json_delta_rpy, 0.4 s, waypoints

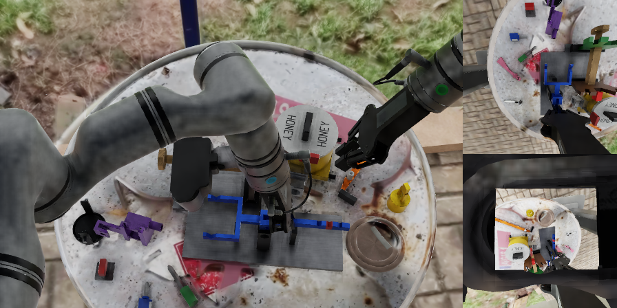R 394 -105 204, -12 51 -85, -97 12 21, 15. L 353 -39 88, -2 -26 -96, 100 -5 0, 8. Camera 12 29 846, 51 2 -86, 4 -100 0

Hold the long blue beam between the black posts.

{"right": {"position": {"x": -0.1, "y": 0.2, "z": 0.1}, "rotation": {"roll": 0.0, "pitch": 0.0, "yaw": -0.1}, "grip": 0.23}, "left": {"position": {"x": 0.3, "y": 2.0, "z": -6.3}, "rotation": {"roll": -1.0, "pitch": 0.1, "yaw": 0.0}, "grip": 0.00}}
